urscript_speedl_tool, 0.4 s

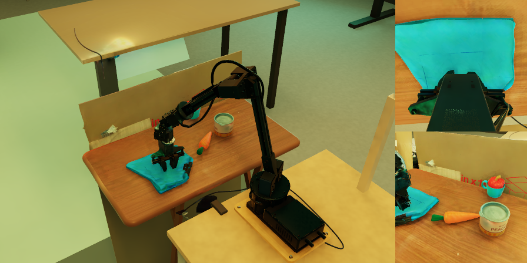R -83 797 871, -3 100 0, 90 2 44, 23. Camera 818, 0 61 79, 100 0 0

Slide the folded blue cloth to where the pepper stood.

speedl(in_tool([-0.018, 0.010, -0.076, 0.07, 0.09, 0.00]), a=5)
rq_move(153)
